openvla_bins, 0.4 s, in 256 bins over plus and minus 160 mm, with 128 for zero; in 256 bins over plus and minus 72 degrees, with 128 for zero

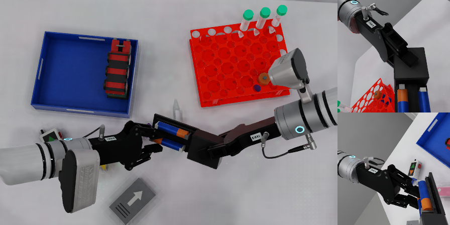R 73 65 771, -81 33 49, 38 -33 86, 31. L -22 53 793, 82 -11 57, -17 89 42, 23. Camera 932, 0 -27 -96

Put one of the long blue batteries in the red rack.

129 128 129 128 128 128 0 129 128 129 129 128 128 0
